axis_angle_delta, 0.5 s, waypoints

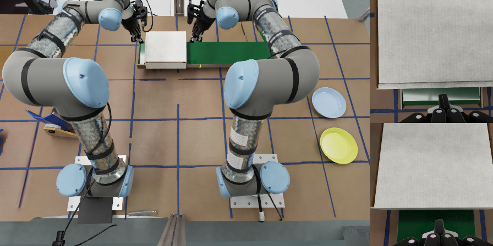R 683 -84 165, 0 37 -93, 100 1 0, 0. L 683 177 161, 0 -19 -98, -100 0 0, 1. Camera -30 -29 987, 31 -1 -95, -1 -100 1

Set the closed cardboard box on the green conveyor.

right position: 0.0 -1.1 4.5; rotation: 0.01 -0.98 -0.18 0.2
left position: -0.2 -1.1 4.1; rotation: 1.00 0.01 0.00 11.1; gripper: 0.0
